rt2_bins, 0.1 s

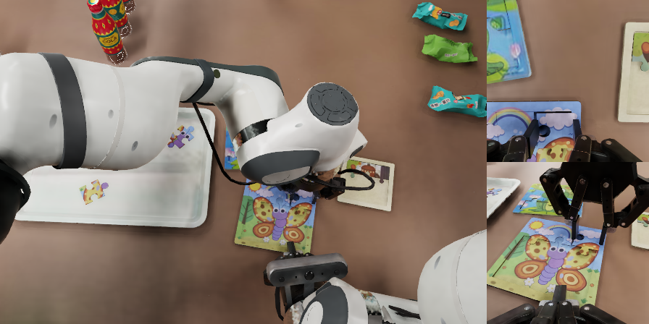R 216 -85 20, 76 11 -64, 14 -99 -1, 0. L 329 -110 18, 0 0 -100, -14 -99 0, 41. Camera 8 -14 861, 42 3 -91, 4 -100 -1

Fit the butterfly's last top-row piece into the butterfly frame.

0 128 128 128 128 128 128 255 128 129 128 128 128 128 253
